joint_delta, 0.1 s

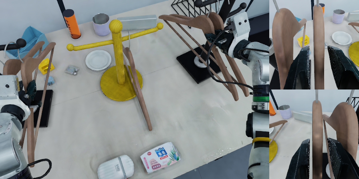R joints -64 -53 -6 39 22 46 36, 458 -301 231, 93 21 -30, 21 -98 -4, 24. L joints -55 54 5 16 -32 53 -23, 447 257 235, 93 -20 -32, -23 -97 -3, 24. Camera 82 75 697, 48 -16 -86, -31 -95 0

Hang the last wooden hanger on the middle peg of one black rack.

R570470452381534576489499 L523515527458480528506501
